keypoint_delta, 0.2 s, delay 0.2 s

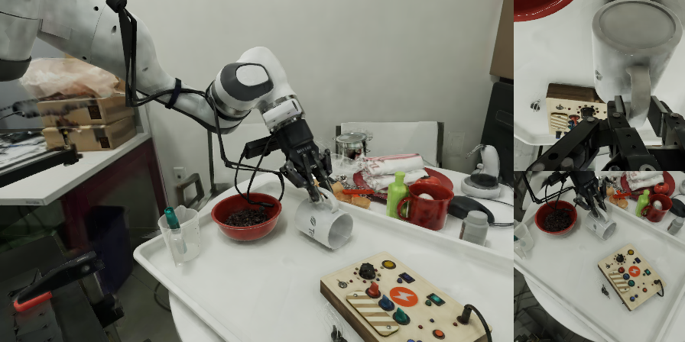R 115 313 586, 35 81 -47, 80 0 60, 28. Camera 425, -3 39 92, 100 8 0

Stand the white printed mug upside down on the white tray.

R500498500500501503493502497
